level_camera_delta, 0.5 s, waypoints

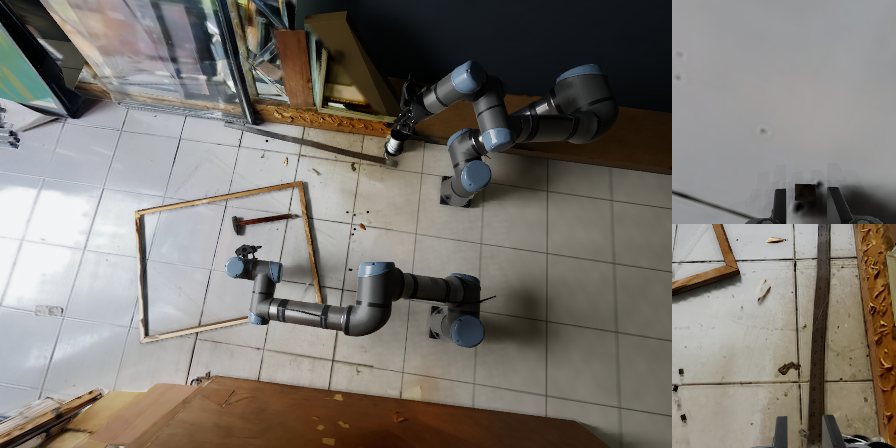R 215 948 549, -44 89 8, 16 0 99, 22. L -348 1346 56, 0 100 0, 98 0 21, 26. Camera 1368, 0 98 20, 100 0 0

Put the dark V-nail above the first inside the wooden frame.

R500500500 L500487500500500500501
